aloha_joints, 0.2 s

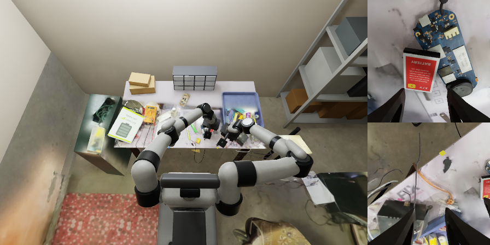R joints -62 74 -75 -114 -27 -17 -62, 350 -236 113, 0 0 -100, 60 80 0, 33. L joints -51 -17 -58 -42 -77 -53 -55, 460 -147 30, 11 -3 -99, 30 95 1, 47. Camera -122 11 1205, 46 1 -89, 1 -100 -1
[-0.886, -0.295, -1.017, -0.727, -1.337, -0.932, -0.956, 0.52, -1.076, 1.286, -1.316, -1.994, -0.475, -0.301, -1.078, 0.37]

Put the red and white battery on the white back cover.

[-0.883, -0.302, -1.010, -0.722, -1.342, -0.938, -0.951, 0.54, -1.076, 1.286, -1.316, -1.994, -0.474, -0.301, -1.078, 0.38]
